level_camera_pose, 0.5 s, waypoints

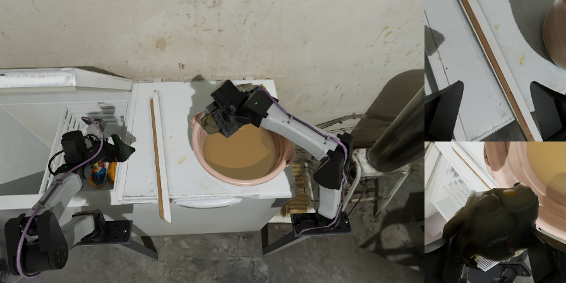R 17 743 494, -25 80 54, 58 57 -58, 70. L -327 866 445, 47 48 75, 87 -41 -28, 86. Camera 1338, 1 88 48, 100 -1 0
R504686374475580554558557442070 L418717361547548575587459472086

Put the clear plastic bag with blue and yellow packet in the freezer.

R482688374463567565548573452030 L435705358560522577576452455087
